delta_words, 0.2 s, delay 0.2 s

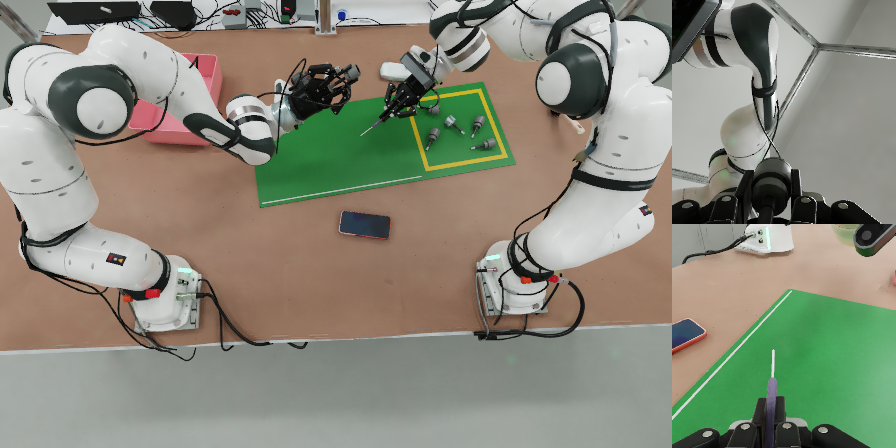R 161 880 645, -71 50 -50, -58 -2 81, 10. L 42 661 609, 83 -52 18, -54 -70 47, 30. Camera 1018, 1 95 31, 100 -1 0

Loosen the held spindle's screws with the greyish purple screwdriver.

R left 2 down 52 away 5 tipnear 5 ccw 3 tipleft 4 close 10 L left 1 up 12 tipaway 18 ccw 12 tipleft 4 close 30
